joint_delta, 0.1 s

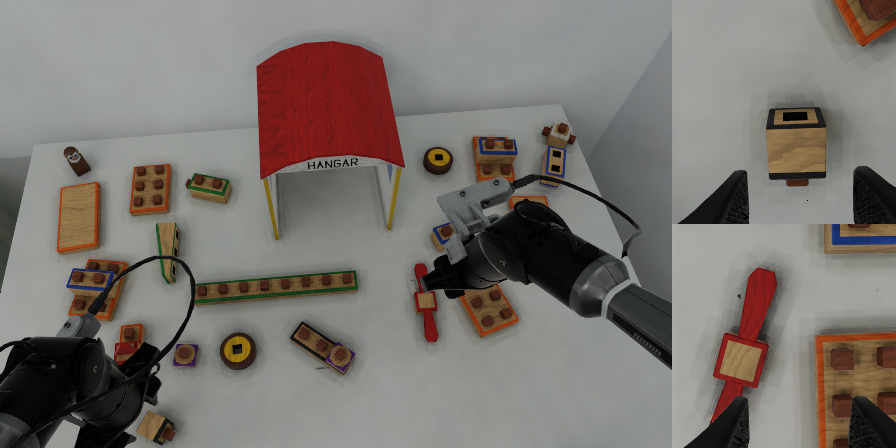R joints 23 92 -60 -7 48 14, 316 -170 111, 27 2 -96, 23 -97 5, 43. L joints -8 75 -35 1 52 -68, 185 268 83, -1 0 -100, 87 -50 -1, 44. Camera 31 36 772, 50 -6 -86, -11 -99 0

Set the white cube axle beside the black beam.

R438541453477504530502 L500500500500500500501
